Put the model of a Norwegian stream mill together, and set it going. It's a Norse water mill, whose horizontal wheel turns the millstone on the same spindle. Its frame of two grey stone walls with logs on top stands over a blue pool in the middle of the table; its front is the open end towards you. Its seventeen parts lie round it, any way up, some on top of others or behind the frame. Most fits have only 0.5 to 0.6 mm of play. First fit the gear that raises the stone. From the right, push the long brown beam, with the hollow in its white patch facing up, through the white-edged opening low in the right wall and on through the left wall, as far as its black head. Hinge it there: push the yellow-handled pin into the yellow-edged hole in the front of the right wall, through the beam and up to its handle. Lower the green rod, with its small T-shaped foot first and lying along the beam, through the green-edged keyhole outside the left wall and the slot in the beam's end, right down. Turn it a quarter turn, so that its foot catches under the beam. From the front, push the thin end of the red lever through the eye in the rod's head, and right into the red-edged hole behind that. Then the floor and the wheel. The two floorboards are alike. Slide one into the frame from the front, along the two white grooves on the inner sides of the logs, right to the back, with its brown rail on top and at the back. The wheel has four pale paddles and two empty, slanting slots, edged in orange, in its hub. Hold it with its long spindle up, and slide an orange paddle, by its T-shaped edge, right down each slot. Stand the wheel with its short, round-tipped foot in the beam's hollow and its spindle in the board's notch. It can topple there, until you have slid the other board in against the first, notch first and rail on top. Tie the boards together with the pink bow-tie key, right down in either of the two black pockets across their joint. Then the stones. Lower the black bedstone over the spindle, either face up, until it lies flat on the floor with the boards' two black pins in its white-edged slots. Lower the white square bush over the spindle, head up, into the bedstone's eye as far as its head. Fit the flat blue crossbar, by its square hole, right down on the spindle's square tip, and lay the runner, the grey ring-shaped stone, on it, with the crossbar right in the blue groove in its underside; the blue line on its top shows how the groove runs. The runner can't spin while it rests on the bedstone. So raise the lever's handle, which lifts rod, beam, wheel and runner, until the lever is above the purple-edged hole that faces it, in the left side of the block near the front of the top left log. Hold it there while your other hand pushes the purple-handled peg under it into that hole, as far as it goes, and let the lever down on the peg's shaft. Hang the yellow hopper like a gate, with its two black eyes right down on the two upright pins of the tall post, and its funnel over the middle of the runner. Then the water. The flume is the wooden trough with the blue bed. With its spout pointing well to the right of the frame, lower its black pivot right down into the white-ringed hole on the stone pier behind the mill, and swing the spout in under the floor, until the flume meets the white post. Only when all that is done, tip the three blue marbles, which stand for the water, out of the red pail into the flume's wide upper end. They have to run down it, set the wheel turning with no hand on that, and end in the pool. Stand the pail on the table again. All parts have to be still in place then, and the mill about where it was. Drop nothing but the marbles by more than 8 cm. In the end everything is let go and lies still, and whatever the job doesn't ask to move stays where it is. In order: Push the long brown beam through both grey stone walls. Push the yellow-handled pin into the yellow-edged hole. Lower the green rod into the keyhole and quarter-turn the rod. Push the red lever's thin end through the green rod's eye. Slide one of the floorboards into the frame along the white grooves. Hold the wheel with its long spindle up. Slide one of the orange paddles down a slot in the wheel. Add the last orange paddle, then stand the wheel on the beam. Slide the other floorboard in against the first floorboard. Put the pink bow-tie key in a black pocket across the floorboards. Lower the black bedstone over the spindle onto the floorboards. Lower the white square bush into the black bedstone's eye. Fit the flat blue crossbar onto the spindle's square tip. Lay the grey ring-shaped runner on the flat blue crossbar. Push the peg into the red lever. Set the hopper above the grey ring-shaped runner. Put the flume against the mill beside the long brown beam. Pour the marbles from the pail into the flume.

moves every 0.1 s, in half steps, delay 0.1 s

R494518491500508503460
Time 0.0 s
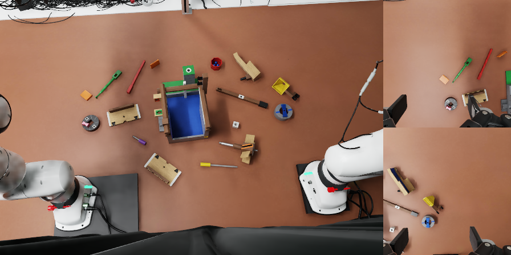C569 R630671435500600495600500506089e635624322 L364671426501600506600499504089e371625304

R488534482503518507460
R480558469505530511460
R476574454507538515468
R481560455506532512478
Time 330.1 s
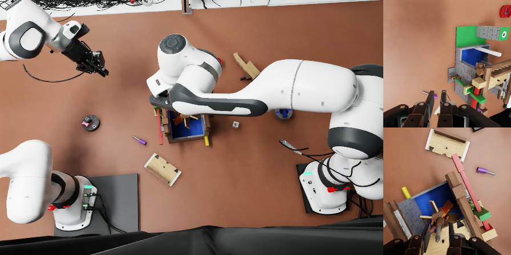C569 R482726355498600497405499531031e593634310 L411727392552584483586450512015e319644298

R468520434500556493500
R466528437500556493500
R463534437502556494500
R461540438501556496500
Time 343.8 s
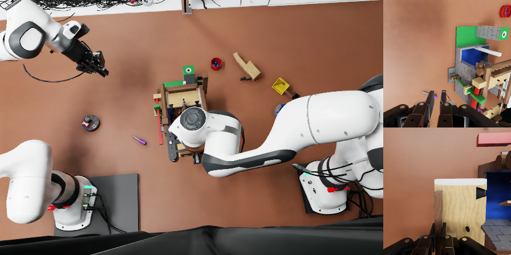C569 R500750317502600500485500599011e604628301 L411727392552584483586450512015e319644298

R462486520
R465488519
R474490513
R484492506
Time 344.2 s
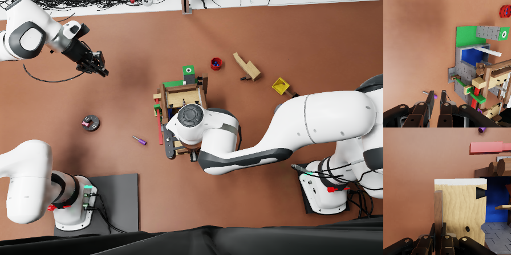C569 R497749319500600500486500599011e603629300 L411727392552584483586450512015e319644298

R496496499
R502496497
R508498496
R508498496
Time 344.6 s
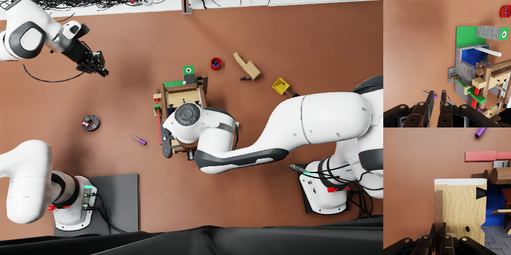C569 R495749320500600500486500599011e601629300 L411727392552584483586450512015e319644298

R507498497
R505496496
R504496498
R502496497
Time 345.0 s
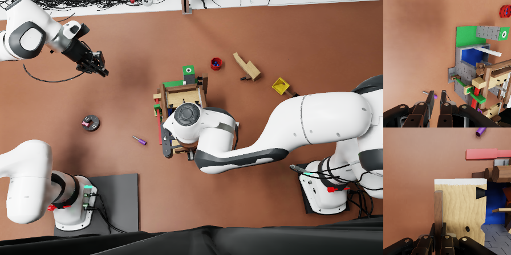C569 R495749319500600500486500599011e601629300 L411727392552584483586450512015e319644298

R502496497
R502496497
R502496497
R503498500
R502498504
R503500507500498500490
R502502511
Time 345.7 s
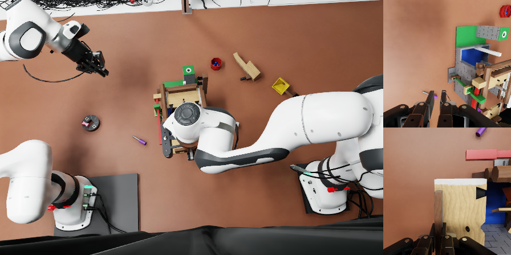C569 R495748319500600500486500599011e601629300 L411727392552584483586450512015e319644298

R502502511
R503502510
R501502508
R503502507
